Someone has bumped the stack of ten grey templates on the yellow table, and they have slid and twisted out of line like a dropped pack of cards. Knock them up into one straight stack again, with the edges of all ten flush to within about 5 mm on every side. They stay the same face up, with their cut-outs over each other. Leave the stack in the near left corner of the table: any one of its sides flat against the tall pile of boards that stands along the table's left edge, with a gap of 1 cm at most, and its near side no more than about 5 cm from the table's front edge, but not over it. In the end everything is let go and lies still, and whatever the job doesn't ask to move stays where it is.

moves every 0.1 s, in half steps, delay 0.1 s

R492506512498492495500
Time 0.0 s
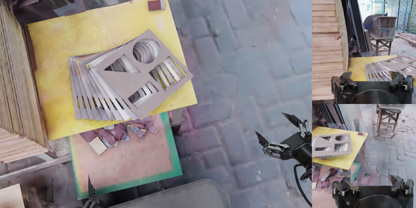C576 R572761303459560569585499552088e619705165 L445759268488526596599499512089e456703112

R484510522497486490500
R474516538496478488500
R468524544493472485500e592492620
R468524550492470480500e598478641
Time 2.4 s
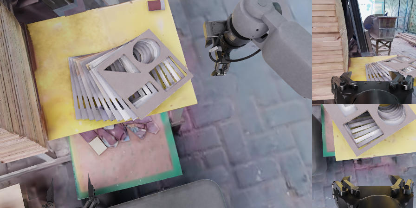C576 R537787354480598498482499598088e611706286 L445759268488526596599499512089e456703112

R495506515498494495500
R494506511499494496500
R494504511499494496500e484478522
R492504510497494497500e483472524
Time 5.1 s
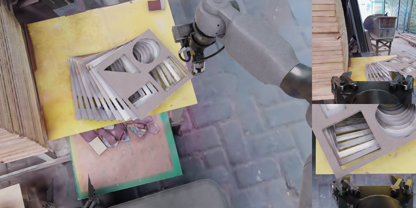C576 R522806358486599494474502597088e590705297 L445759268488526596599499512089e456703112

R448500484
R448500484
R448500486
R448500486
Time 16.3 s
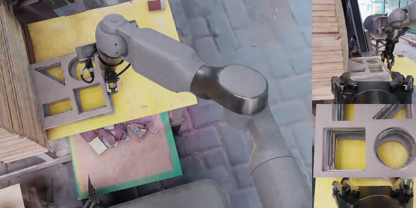C576 R460805342482598491470503595087e546704300 L445759268488526596599499512089e456703112

R519498506
R524500510
R526504511503502499500
R527504513
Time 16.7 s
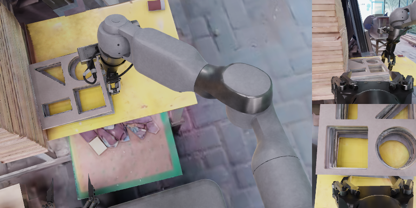C576 R461804342482598491469503595087e548704301 L445759268488526596599499512089e456703112

R523508512
R523510512
R523510512
R519510513
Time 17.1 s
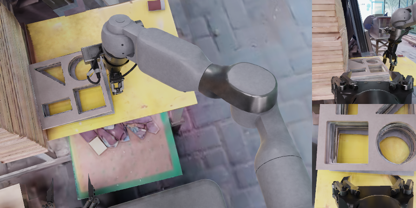C576 R464804342482598491469503595087e550704301 L445759268488526596599499512089e456703112

R513510511
R511508510
R511506510
R511506510
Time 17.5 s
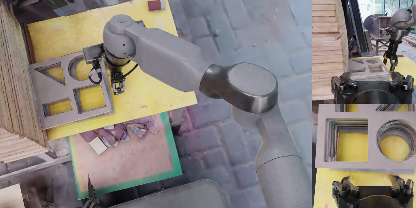C576 R463805342481598491469503595087e550705301 L445759268488526596599499512089e456703112

R513506511
R513506511
R511506510
R513506511
R513504511
R514504509
R514506509
R513506511
R515506511
R513506511
R511500510
R509496510
R513498511
R518504515
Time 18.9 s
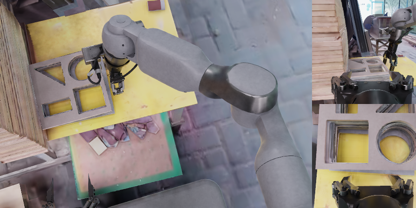C576 R463804342481598492469502595087e550705301 L445759268488526596599499512089e456703112

R518508515
R514510513
R507508511
R497506508
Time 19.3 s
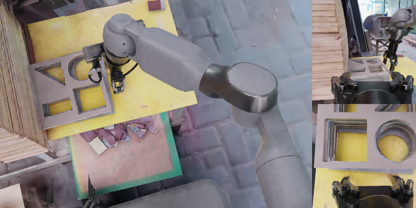C576 R463805343481598492469502595087e549704301 L445759268488526596599499512089e456703112

R493506508
R493506508
R488504504
R487506502
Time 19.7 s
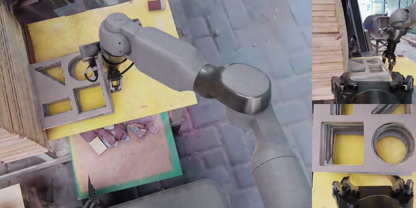C576 R461805344482598492470502595087e546704301 L445759268488526596599499512089e456703112

R491506501500498500500
R499506504
R494506504500498500500
R492506504
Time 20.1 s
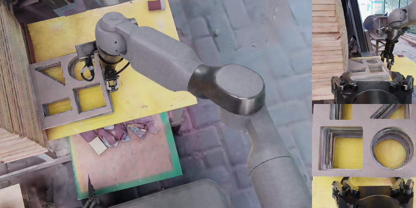C576 R459805344482598491469503595088e543704300 L445759268488526596599499512089e456703112

R489506502
R484506499
R485506499
R486506497
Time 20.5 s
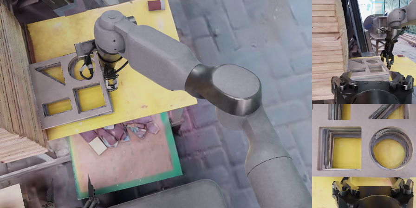C576 R459805344483598491470504595087e542704300 L445759268488526596599499512089e456703112

R486506497
R488506498
R489506496
R489506496
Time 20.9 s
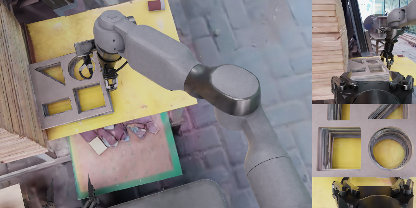C576 R459805344483598491470504595087e542703300 L445759268488526596599499512089e456703112

R489506496
R489506496
R489506496
R489506496
R489506496
R489506496
R489506496
R501500498502496501481
R513494498502496501481
R524470491499500508487
R531448489496504511500
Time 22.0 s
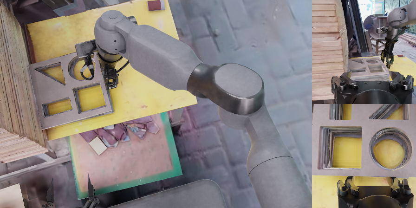C576 R460802342480598490468503595070e548703301 L445759268488526596599499512089e456703112

R529422491496508518500
R518406485494508523500
R496436467497504516500
R480474449
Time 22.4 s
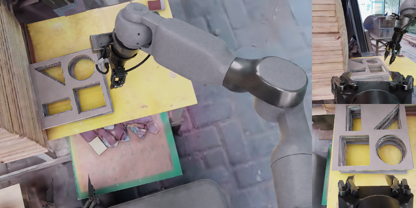C576 R463786339467594488473502596070e563701304 L445759268488526596599499512089e456703112

R475492438
R476498445
R473500449
R486506459506500496500
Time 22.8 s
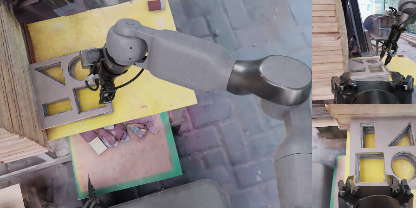C576 R454784324465593486473504596070e563696305 L445759268488526596599499512089e456703112

R483516458506500496500
R478526452e461458508
R491520476
R497534501
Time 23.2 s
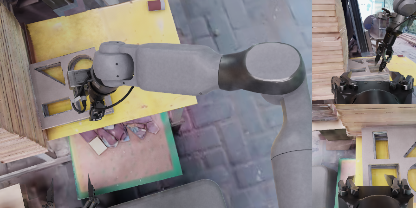C576 R448787314466593487472503596070e557686308 L445759268488526596599499512089e456703112

R494550511
R498544506e473502497
R501538509e475494498
R502534520
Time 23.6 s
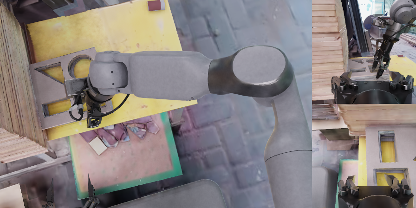C576 R446794313466593487472503596070e553687307 L445759268488526596599499512089e456703112

R499536515
R501532511
R504522514
R506520515e487490500
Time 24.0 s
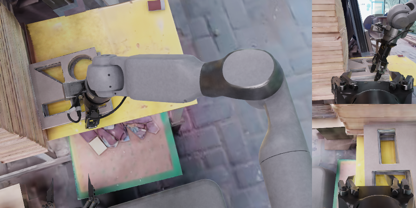C576 R444799313466593487472503596070e549688306 L445759268488526596599499512089e456703112

R506518515e485486499
R507516515
R507516517
R506518515
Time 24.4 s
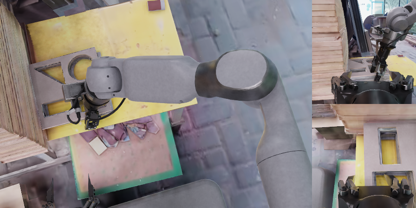C576 R443801313466593487472503596070e547688306 L445759268488526596599499512089e456703112

R506518513
R508514513
R508508513e496492501
R510506514e496490501
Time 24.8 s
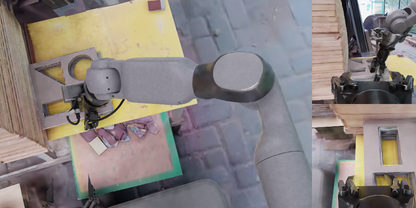C576 R443803312466593487472503596070e546688306 L445759268488526596599499512089e456703112

R510506514
R510506514
R510506514
R510506514
R510506514
R508504513
R507504511
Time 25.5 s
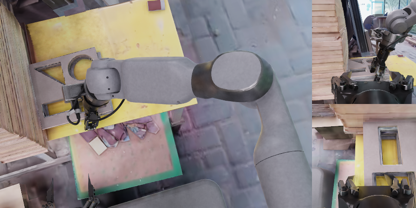C576 R443803313466593488472503596070e545687306 L445759268488526596599499512089e456703112

R506504508
R506504506
R504504506
R505502504
R505502504
R505502504
R503502503
R504502501
R504502501
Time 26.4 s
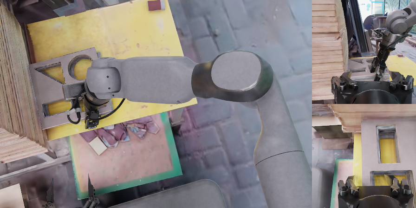C576 R443803314467594488473502596070e545687306 L445759268488526596599499512089e456703112

hold
hold
hold
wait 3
R502500501500500500460
